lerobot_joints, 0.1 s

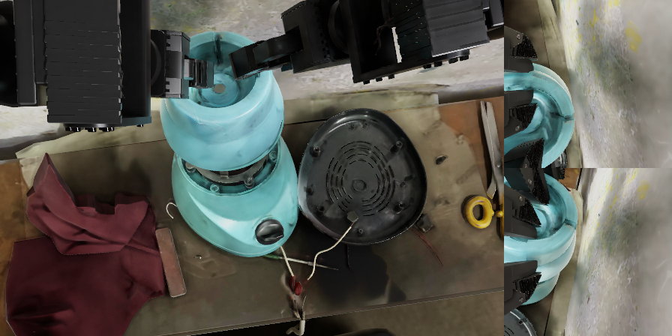R joints -87 -48 69 -116 -160 28 -72, 454 -30 345, 40 38 -83, 19 -93 -32, 27. L joints -112 46 -94 -114 162 32 72, 459 71 343, 44 -14 -88, -26 -97 3, 20. Camera 163 42 806, 34 -7 -94, -21 -98 0
{"right_j1.pos": -87.4, "right_j2.pos": -47.7, "right_j3.pos": 69.4, "right_j4.pos": -116.0, "right_j5.pos": -159.5, "right_j6.pos": 28.1, "right_j7.pos": -72.3, "right_grip.pos": 32, "left_j1.pos": -112.1, "left_j2.pos": 45.5, "left_j3.pos": -94.3, "left_j4.pos": -114.2, "left_j5.pos": 161.9, "left_j6.pos": 32.0, "left_j7.pos": 71.7, "left_grip.pos": 24}

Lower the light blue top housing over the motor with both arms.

{"right_j1.pos": -87.2, "right_j2.pos": -47.6, "right_j3.pos": 69.5, "right_j4.pos": -115.9, "right_j5.pos": -159.3, "right_j6.pos": 28.0, "right_j7.pos": -72.1, "right_grip.pos": 15, "left_j1.pos": -112.1, "left_j2.pos": 45.5, "left_j3.pos": -94.3, "left_j4.pos": -114.2, "left_j5.pos": 161.9, "left_j6.pos": 31.9, "left_j7.pos": 71.7, "left_grip.pos": 0}
